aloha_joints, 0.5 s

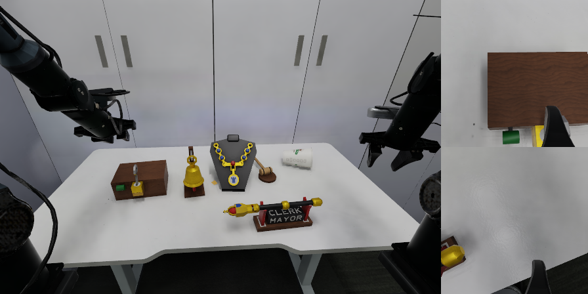R joints -23 81 -32 3 29 -3, 232 -397 221, 23 -9 -97, -36 -93 0, 48. L joints -3 90 -35 -5 -5 -2, 370 295 243, 67 -2 -74, 7 -99 9, 37. Camera -175 34 505, 87 -5 -48, -6 -100 0
[-0.044, 1.567, -0.608, -0.089, -0.092, -0.039, 0.37, -0.410, 1.406, -0.552, 0.055, 0.512, -0.059, 0.48]

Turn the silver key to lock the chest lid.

[-0.099, 1.982, -1.214, 0.019, 0.784, -0.208, 0.38, -0.410, 1.406, -0.552, 0.055, 0.512, -0.059, 0.48]
